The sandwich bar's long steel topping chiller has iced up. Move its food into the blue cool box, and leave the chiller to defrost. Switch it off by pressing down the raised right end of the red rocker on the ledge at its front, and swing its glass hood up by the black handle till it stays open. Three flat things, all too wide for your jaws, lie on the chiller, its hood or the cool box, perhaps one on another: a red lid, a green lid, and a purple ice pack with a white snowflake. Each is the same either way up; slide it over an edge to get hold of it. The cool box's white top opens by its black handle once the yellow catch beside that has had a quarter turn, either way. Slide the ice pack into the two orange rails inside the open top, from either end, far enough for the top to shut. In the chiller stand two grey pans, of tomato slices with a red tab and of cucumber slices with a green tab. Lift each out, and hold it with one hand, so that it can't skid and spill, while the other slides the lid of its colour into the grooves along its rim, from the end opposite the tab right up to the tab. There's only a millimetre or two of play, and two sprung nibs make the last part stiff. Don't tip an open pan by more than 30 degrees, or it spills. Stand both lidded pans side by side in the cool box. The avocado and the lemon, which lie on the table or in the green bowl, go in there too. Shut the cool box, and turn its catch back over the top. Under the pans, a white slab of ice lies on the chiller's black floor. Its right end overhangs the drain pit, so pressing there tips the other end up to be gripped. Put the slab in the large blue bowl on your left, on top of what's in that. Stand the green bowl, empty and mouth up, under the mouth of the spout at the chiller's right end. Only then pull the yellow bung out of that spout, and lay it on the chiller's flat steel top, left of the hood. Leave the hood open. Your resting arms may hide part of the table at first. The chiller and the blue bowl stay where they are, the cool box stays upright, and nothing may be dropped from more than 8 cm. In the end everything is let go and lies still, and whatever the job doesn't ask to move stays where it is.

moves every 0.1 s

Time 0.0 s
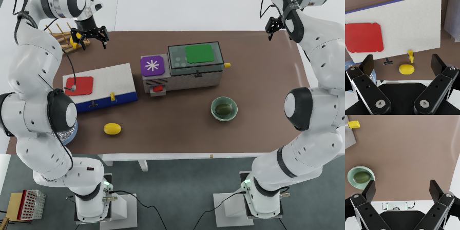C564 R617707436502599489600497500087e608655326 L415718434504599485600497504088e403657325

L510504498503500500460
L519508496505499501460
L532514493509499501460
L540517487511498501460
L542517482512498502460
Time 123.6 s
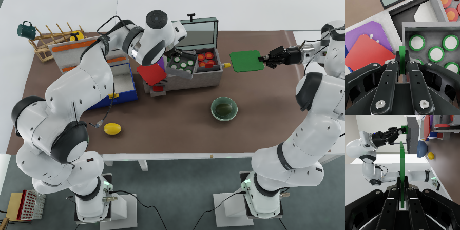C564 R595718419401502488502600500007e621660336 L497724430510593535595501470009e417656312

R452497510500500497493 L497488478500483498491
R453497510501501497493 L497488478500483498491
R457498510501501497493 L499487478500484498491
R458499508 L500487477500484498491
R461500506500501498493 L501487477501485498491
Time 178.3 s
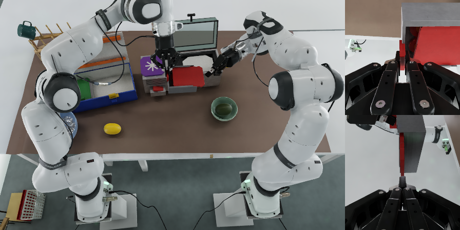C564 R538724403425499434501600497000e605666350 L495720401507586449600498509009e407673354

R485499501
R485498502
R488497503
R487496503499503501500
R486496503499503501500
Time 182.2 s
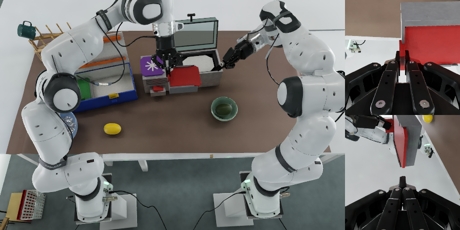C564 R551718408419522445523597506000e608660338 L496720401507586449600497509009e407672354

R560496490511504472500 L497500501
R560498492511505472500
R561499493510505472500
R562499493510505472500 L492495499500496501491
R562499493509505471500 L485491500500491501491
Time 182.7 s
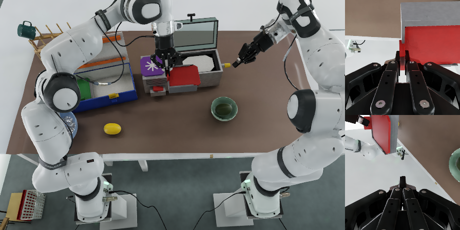C564 R568713407427553458552584515000e609654322 L495720402508586449599497511009e406672353

R563499494509505471500 L472484502500484501491
R563498495509505471500 L462479501500478501491
R550501495506503478500 L468486497501482501491
R550500496506503478500 L466489497503480503491
R554500497506503477500 L468492495503478504491
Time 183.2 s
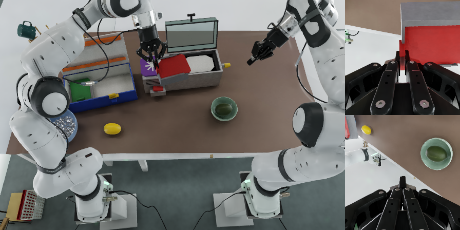C564 R582710407440575471573565518000e610652311 L483711404521584450595495531009e399666345

R548503497504502480500 L477497494502482504491
R552499497505503478500 L472497497502479505491
R556497498506504476500 L469497500502476504491e551474426
R549498498505503479500 L476501501502481503491e551480437
R552495497505503478500 L468503503504479505491
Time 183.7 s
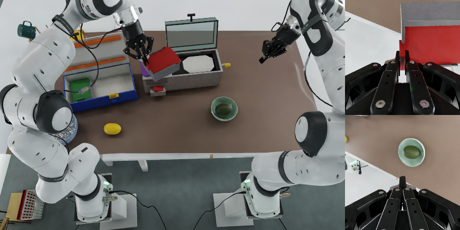C564 R594707408455588482586548518000e609652304 L473705404532583455584496553009e403658328

R557494497506504475500 L462502503504477506491
R564493498507506471500 L457507504504474506491
R566491497508506470500 L452511507505472506491
R564490496507506471500 L451515506504471504491
R562491495507506473500 L451519505504470503491
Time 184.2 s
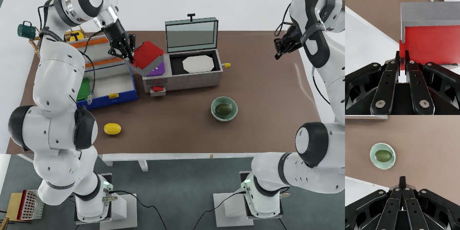C564 R609703410480598496597520514000e608652297 L458704406540586467564499576009e420657313

R554495494505505476500 L452525504503471502491
R548497494503504479500 L453530505503470501491e536510468
R539500493501503484500 L466526505503477501491e529509474
R532502493499501488500 L469529504503477500491
R528503494498501491500 L470531504503476500491
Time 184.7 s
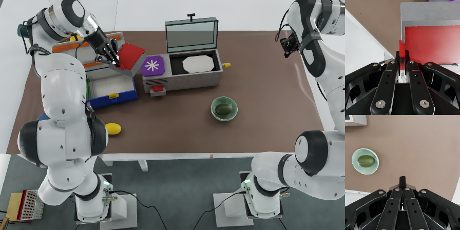C564 R617701410493600503599507510000e607653292 L445710407546586477544500590009e428658306

R526503494497500491500 L472530504503477501491
R525503494497500491500 L468534503504477501491
R525502494497500492500 L466536503504476501491
R521502495497500493500 L467535502504477501491
R515501496498500495500 L465537502503476501491
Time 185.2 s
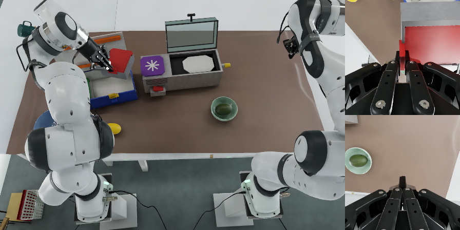C564 R622701409499600502600501509000e606653292 L434722410550586489521500598009e432660303

R508501497498499497500 L463537502503475502491
R503500498 L465535502504476502491
L464536502504475502491e523511487
L464536501504475502491e522511488
L465534500503477502491
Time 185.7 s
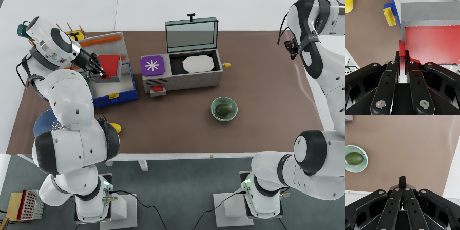C564 R623702408501600500600499509000e606653292 L423735412550587502497500600009e436661301

L471532499503481501491
L477529498503484501491
L481525498503487501491
L484522498503489502491
L487517498503491502491
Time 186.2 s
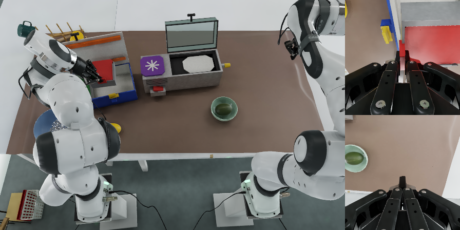C564 R623702408501600500600499510000e606653292 L417744412550586507485500599009e436662301

L489515499503492502491
L490513499503493502491
L491513498503494502491
L491514498503494502491
L491514498503494502491
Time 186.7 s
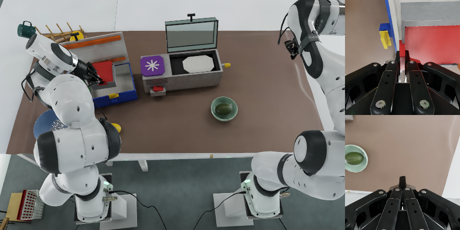C564 R623701408501600500600499510000e606653292 L417748412549587509483500598009e437662302

L490514498503495502491
L490511498503495502491
L490508498503495502491
L490506499503496502491
L490505499503496502491
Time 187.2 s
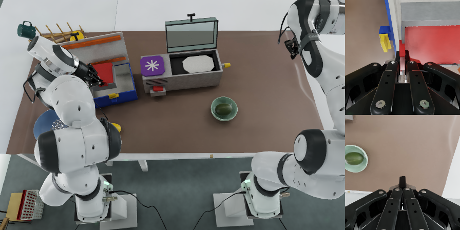C564 R623701408501600500600499510000e606653292 L417750412549587509482500598009e437662302

L490504499503496501491
L490504499503496501491
L491504498503497502491
L494503497503498502491
L497501497
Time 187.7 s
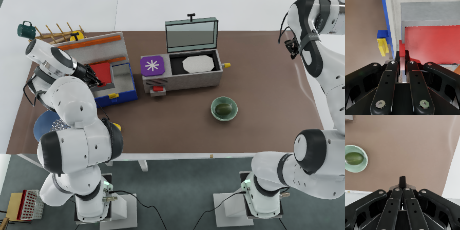C564 R623701408501600500600499510000e606653292 L415751412548587512479498598009e438662302

L500500498
hold
hold
hold
hold
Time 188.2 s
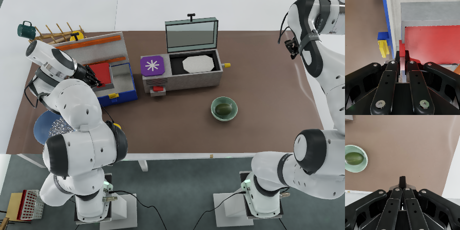C564 R623701408501600500600499510000e606653292 L414751411546588514478496597009e441664300

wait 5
L502509501499500498491
L502518502499499498491
L501527502
L499532502499498500491
L498534501
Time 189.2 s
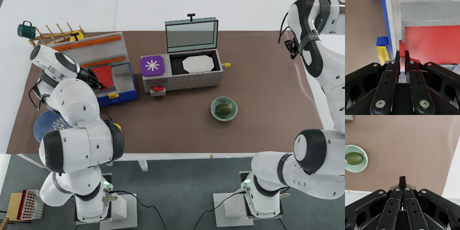C564 R623701408501600500600499510000e606653292 L415758411547587513477498597009e439663302

L498534501
L496531502
L495527503
L495518503
L494514504e485494511
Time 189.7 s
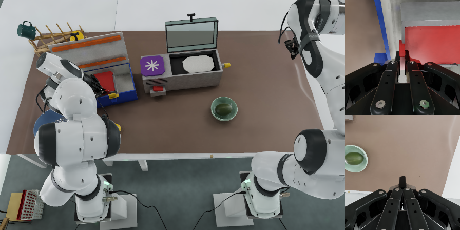C564 R623701408501600500600499510000e606653292 L415769411547587513476498597009e436661306

L493512505e484494510
L494510505
L495510504
L495510503
L494510503
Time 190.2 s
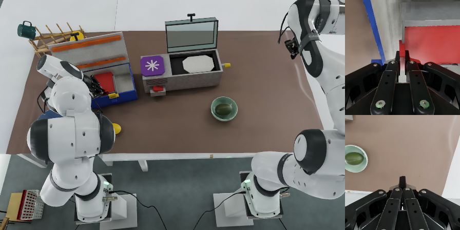C564 R623701408501600500600499510000e606653292 L414772412548587514476498597009e432660308

L494508502
L494508502
L495509502
L495508502
L496506501
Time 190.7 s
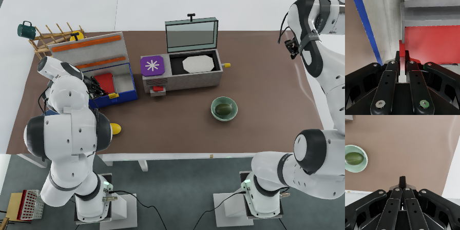C564 R623701408501600500600499510000e606653292 L414775413548587514476498597009e430659310

L496503501
L496502501
L496501501
L496501501
L497501501
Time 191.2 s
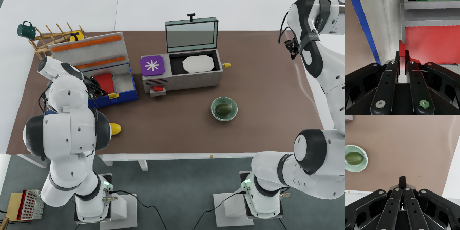C564 R623701408501600500600499510000e606653292 L413775413548587514476498597009e429659310

L498501501
hold
hold
hold
hold
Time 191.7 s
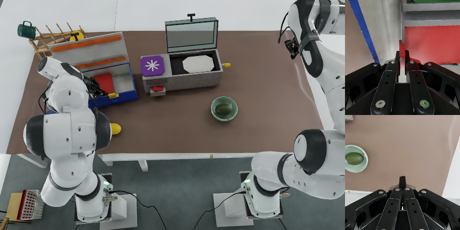C564 R623701408501600500600499510000e606653292 L413775413547587514476498597009e429659310

L499499500500501500514
L499499500500501500507
L499499500499501500507
hold
hold
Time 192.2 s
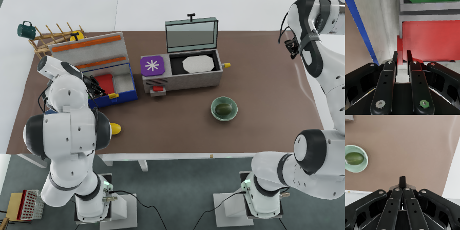C564 R623701408501600500600499510000e606653292 L412775413547587514477497597016e429659311

L501501498
L501501498
hold
hold
hold
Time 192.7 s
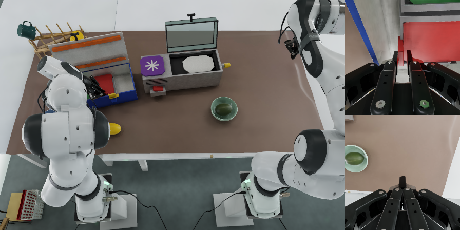C564 R623701408501600500600499510000e606653292 L413775413547587513477498597016e428659311

L496490498
L492481497
L489468497
L488459496
L492447496
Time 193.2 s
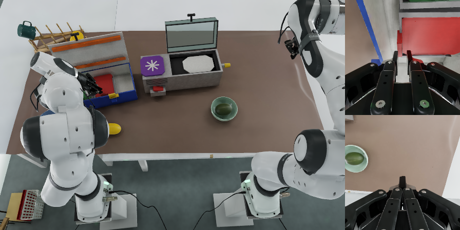C564 R623701408501600500600499510000e606653292 L410768413550586512477500597016e429659310

L496438496501499503500
L501433494501499505500
L505432492501500506500
L513454478497505511540e532514467
L520477466492509516540e533516467
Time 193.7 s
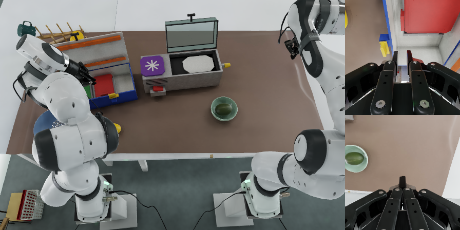C564 R623701408501600500600499510000e606653292 L409746410547588508480502598022e436661304

L519493470494507513540
L521503468493508514540
L520509463492510515537
L516510468493508513525
L518513465493509515513
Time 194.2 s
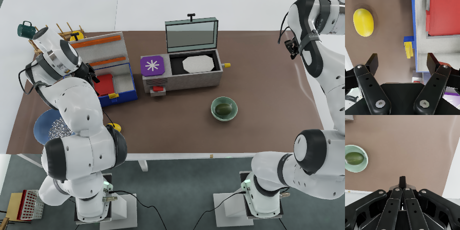C564 R623701408501600500600499510000e606653292 L415747400533594492491512599077e442665297

L518515461492510517500
L515513466494508514500
L516515463493509515500
L516517460492510516500
L512515465494508514500
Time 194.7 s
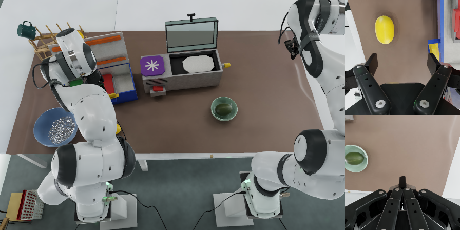C564 R623701408501600500600499510000e606653292 L422751389516596477500524597078e447668292

L512522466495508513500
L509527465495507512500e517520471
L507527468496506511500e515518473
L504529472498505509500
L501528478500503506500
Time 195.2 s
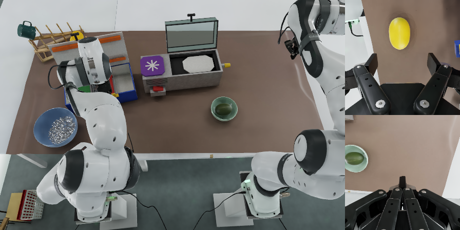C564 R623701408501600500600499510000e606653292 L426758379504594467505533594078e450671287

L497527483502502505500
L496525486503502504500
L497521490504501504500
L499518492504501503500
L500516493505501502500
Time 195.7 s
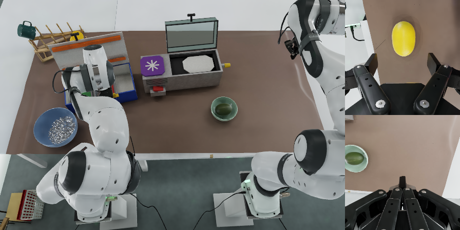C564 R623701408501600500600499510000e606653292 L426764375500594465505535593078e451672286

L500516494505501502500
L500516495505500501500
L501517495505500501500
L502516495505500501500
L503514496505500500500
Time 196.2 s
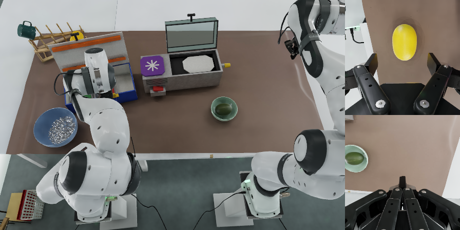C564 R623701408501600500600499510000e606653292 L425768374499593464505536593078e451672285

L503511498506500500500
L503509499506500500500
L503508499506500500500
L503507499506500500500
L503507499506500500500
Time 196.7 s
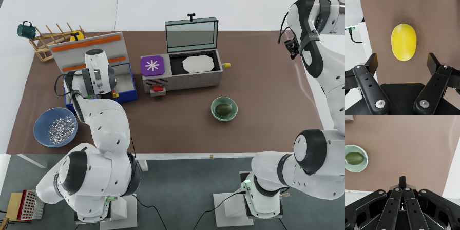C564 R623701408501600500600499510000e606653292 L425769374500594465505535594078e451673285

L502506498505500501500
L500503499504501501500
L498500500503501501500
L498499501
L499499501
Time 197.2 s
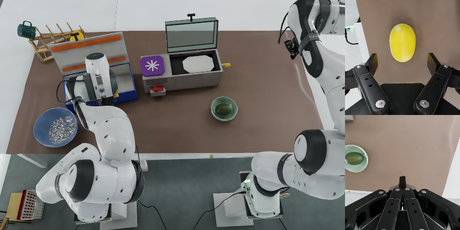C564 R623701408501600500600499510000e606653292 L425770373498595470505530595078e454676281

hold
hold
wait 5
L502509498
L502518495498501499500
L501528492
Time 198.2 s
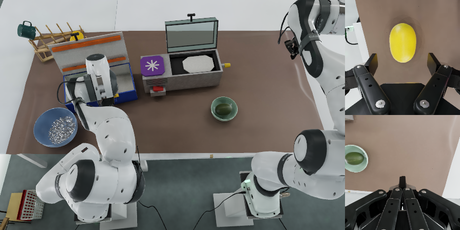C564 R623701408501600500600499510000e606653292 L426772372499595469505531595078e454677281

L499536490
L498536489
L498534489
L498529491
L499526492
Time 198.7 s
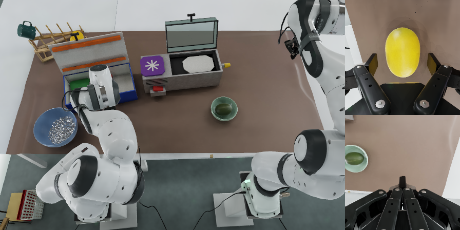C564 R623701408501600500600499510000e606653292 L425785368499595468505532595078e454677282

L500517495
L501510498
L501505500
L502502501
L501502501
L501502501
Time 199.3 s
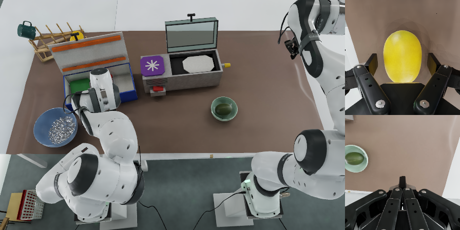C564 R623701408501600500600499510000e606653292 L425788367498595468505532595078e454676282

L501502500500501500460
L501502500500501500460
L501501499500501500460
L501500499500501500460
L500500499500500500460
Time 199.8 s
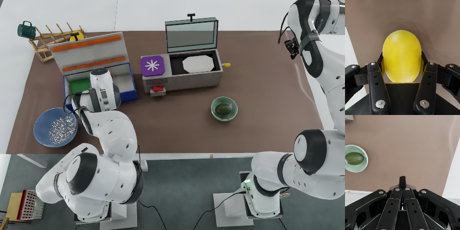C564 R623701408501600500600499510000e606653292 L425788368498595468506532595052e454676282

L500500499500500500460
L500500499500500500460
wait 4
L500489500
L500478500
L501463505502499500490
L500449510503499501490
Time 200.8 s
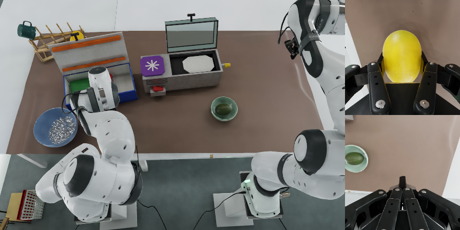C564 R623701408501600500600499510000e606653292 L426786368501595469506531595052e453675281

L499437523506497503490
L498430534509495506490
L498427541511492507490
L497427543511491508490e508507499
L496427543511490508490e508505505
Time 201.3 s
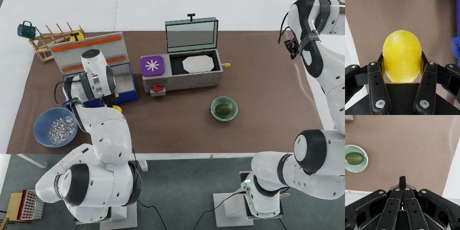C564 R623701408501600500600499510000e606653292 L429763382504598483501517599052e452676279

L495428543510489507490
L495431546511488507490
L494434549512488507490
L494449549511488507490
L495462548511488506490
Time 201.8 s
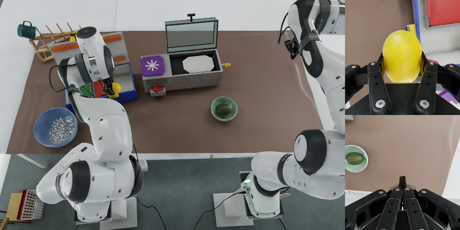C564 R623701408501600500600499510000e606653292 L431743400503600501490500599052e453675282

L496474549512488506490
L498484536508491504490
L501495537508491503490
L502501541509490502490
L503506548511489502490
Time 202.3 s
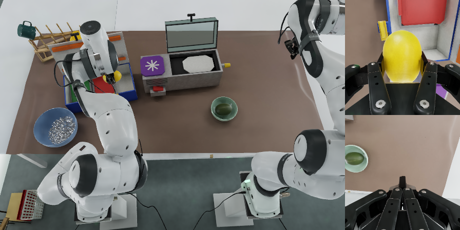C564 R623701408501600500600499510000e606653292 L431740413499599513482487597052e455676286

L501504537508491502490
L501507537508491502490e506501519
L502508539509491501490e505501520
L504512545511491500490
L503509534507493500490
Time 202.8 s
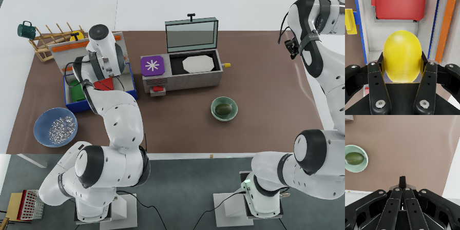C564 R623701408501600500600499510000e606653292 L433746428495596527473473592052e458677292

L501515533507493500490
L501517532507493500490
L501516529506493500490
L500519522504494501490
L499518517503495500490
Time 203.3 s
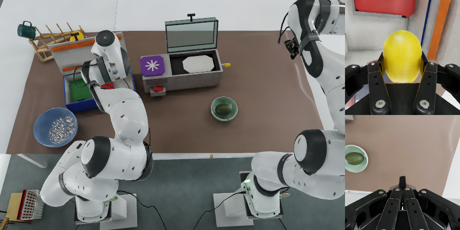C564 R623701408501600500600499510000e606653292 L434753436493594534469466589052e460679297

L499517514502496500490
L498515511502496500490
L497510508501497500490
L497508506501497500490
L497507505
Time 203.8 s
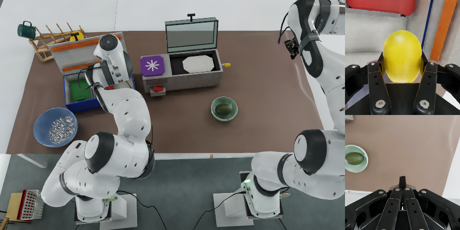C564 R623701408501600500600499510000e606653292 L434759439492593536467464587052e461680300

L498508505
L498509504
L497510504
L497509504
L497506505
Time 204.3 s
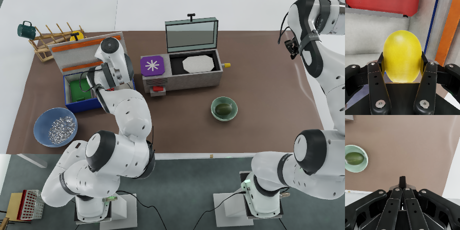C564 R623701408501600500600499510000e606653292 L434762439492593536467463587052e462680301

L497503505
L497500505
L498499505
L498499504
L499499504
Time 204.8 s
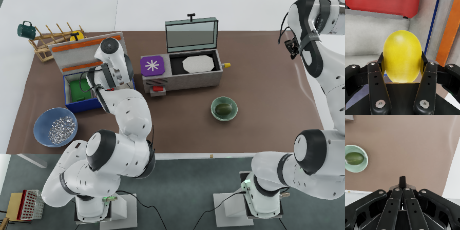C564 R623701408501600500600499510000e606653292 L433763439491593536466464587052e462680301

L500499504
L502499504
L503498503
L503498502
L502499501
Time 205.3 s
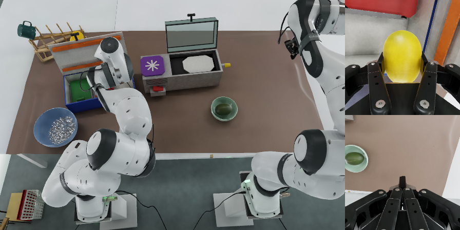C564 R623701408501600500600499510000e606653292 L433763440491593536465463586052e462680302

hold
hold
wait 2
L499508500
L499517500
L499526500
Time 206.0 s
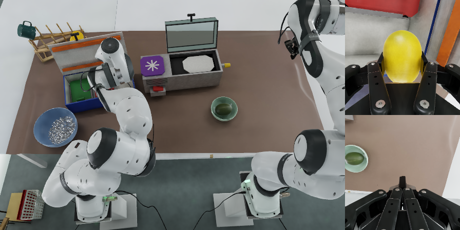C564 R623701408501600500600499510000e606653292 L434764440492593535465464586052e462681303

L497531501
L496533501
L494533500
L494524499
L494520499
